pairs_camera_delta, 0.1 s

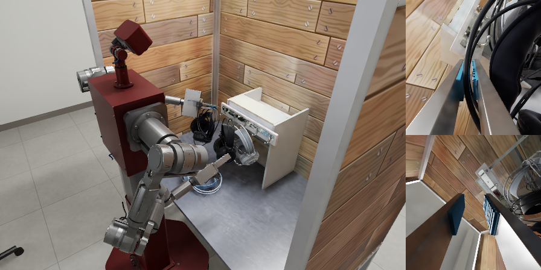R 96 96 1131, 80 -55 26, -19 18 96, 27. L 58 -150 1479, 98 17 6, -17 99 2, 8. Camera 1057, 0 -83 -56

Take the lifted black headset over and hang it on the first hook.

R: position x=+2 y=-2 z=-2 rotation rx=+0.0 ry=-0.2 rz=+0.2 grip=+1 | L: position x=+13 y=-4 z=+9 rotation rx=-0.1 ry=+0.4 rz=-0.5 grip=-8
